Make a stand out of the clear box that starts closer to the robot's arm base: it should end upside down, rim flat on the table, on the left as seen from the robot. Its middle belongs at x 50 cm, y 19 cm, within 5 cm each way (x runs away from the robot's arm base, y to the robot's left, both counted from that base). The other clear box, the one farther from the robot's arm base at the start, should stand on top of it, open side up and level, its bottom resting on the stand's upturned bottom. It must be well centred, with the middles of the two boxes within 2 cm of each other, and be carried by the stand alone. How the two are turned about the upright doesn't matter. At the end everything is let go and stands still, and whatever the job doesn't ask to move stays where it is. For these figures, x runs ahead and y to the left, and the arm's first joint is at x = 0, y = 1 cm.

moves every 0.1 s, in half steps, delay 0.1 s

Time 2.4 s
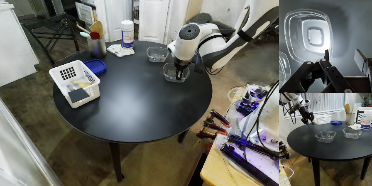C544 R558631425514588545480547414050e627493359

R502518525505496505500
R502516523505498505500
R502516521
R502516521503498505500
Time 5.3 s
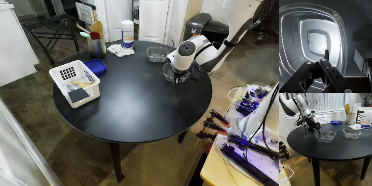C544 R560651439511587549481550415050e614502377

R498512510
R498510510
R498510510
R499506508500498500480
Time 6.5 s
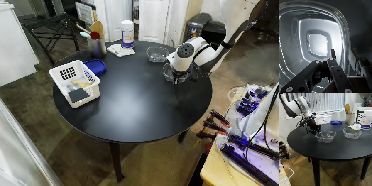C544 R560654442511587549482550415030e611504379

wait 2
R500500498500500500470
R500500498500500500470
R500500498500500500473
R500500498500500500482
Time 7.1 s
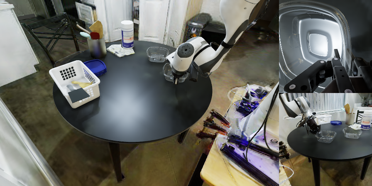C544 R560654442511587549482550415015e611504379

R500500498500500500489
R500500498500500500489
R500500498500500500489
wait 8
R497468493495500503490
R492436490489502504490
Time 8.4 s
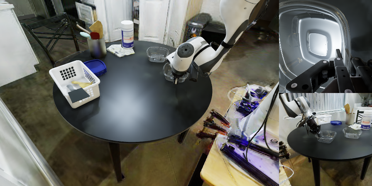C544 R560654442511587549482550415012e612503379

R485400479476502508490
R484370473467502513490
R487366467463500516490
R497394469471498513490
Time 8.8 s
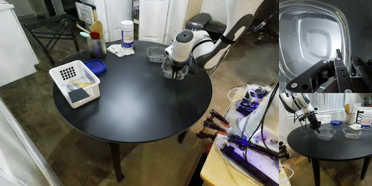C544 R556644440508593537477537410012e617500374

R498402463469498513490
R494412452463498514490
R488412443455498514490
R480414438451498514490
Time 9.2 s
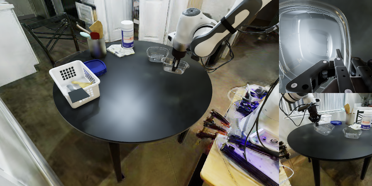C544 R552630436499598520472518406012e625495365

R473416434451498516490
R461428432448498517490
R455438429448498517490
R451448429446498519490
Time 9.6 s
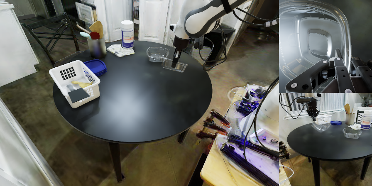C544 R548619427490599496470493405012e629493360

R451454429446498519490
R447458430444498521490
R445464432444498521490
R441466433444498521490
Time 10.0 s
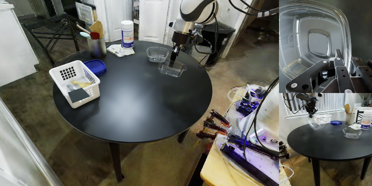C544 R542613417480594472470467410012e629493361

R441466433443498523490
R438462434441498522490
R438458434441498524490
R440458437443498525490
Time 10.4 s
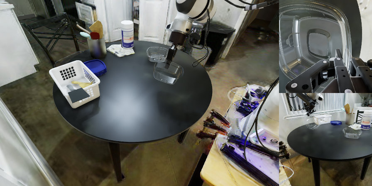C544 R534609407470581450473442423012e626495365

R440458439443498525490
R444462439443498525490
R443466441443500527490
R447472444443500527490
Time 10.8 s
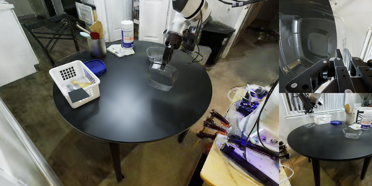C544 R527605397462562432478422441012e622497371

R448478446443500527490
R450484451443500527490
R451488453442500529490
R454494460442500529490
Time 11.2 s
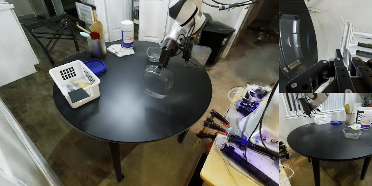C544 R522604390456542421484409461012e618500378

R456498464440500530490
R459506468442500531490
R460512473442502531490
R468528484457502525490
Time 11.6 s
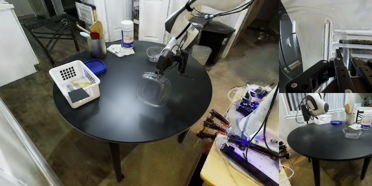C544 R517608383451513414494401488012e611509389

R474534496470500519490
R481526503481500515490
R483514505487500514490
R485504505490500512490
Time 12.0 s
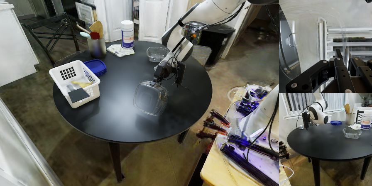C544 R515617381450501413498400500012e606519398

R485500504492498511490
R487498502492498511490
R490496500492498511490
R490492498494498511490
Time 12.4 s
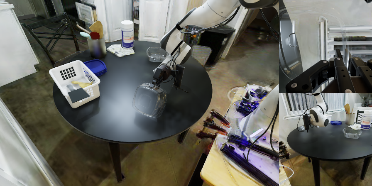C544 R514621382450499414499400501012e604523401

R492492499494498509490
R492494499494498509490
R492500497494498509490
R492502497494498509490
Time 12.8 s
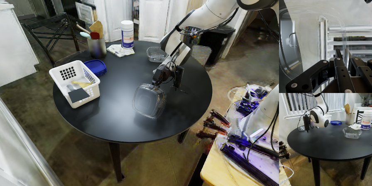C544 R514622382450498414500400502012e603524402

R492502497495498507490
R494500497497498508490
R494500497497498508490
R493500495497498508490
